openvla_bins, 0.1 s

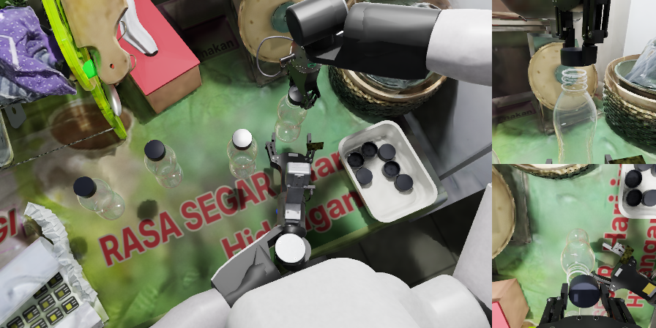R 104 -140 942, -2 28 96, 40 88 -25, 41. L 100 -55 1065, 5 -88 48, 100 5 -1, 70. Camera 1104, 0 -28 -96

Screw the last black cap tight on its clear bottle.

127 127 129 128 128 125 0 128 128 128 128 128 128 255
